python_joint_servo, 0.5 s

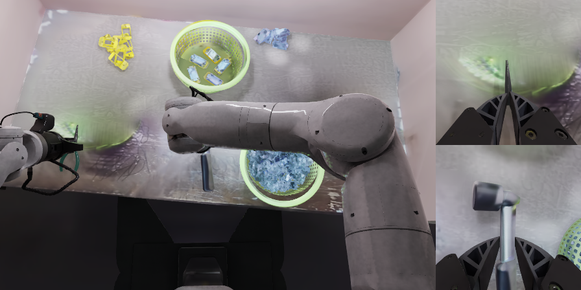R joints -14 -83 -28 -77 157 13 -67, 380 -5 42, 12 -17 -98, 6 -98 18, 21. L joints 45 -15 -7 -95 -98 31 15, 388 362 41, 34 -12 -93, -7 -99 10, 11. Camera 150 1 869, 27 -5 -96, -1 -100 4
right.servo_j([-0.237, -1.451, -0.492, -1.349, 2.745, 0.226, -1.167])
right.gripper.move(0.021)
left.servo_j([0.782, -0.257, -0.127, -1.660, -1.717, 0.537, 0.257])
left.gripper.move(0.011)

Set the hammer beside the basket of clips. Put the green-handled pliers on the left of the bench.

right.servo_j([-0.263, -1.459, -0.495, -1.325, 2.734, 0.221, -1.150])
right.gripper.move(0.000)
left.servo_j([0.793, -0.273, -0.117, -1.622, -1.696, 0.523, 0.230])
left.gripper.move(0.000)
